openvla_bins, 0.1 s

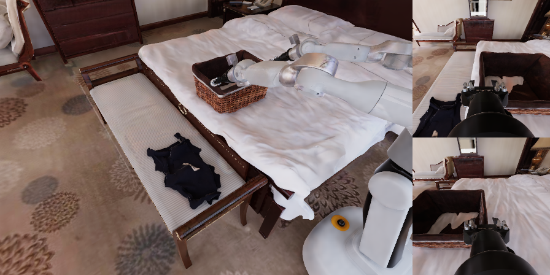R 383 -458 1347, -45 -4 89, 83 -39 41, 66. L 46 -306 1207, -43 -6 90, 83 -42 37, 64. Camera 884, 0 -69 -73

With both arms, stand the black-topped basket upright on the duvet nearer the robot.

127 129 132 128 128 128 164 127 129 132 128 128 128 164
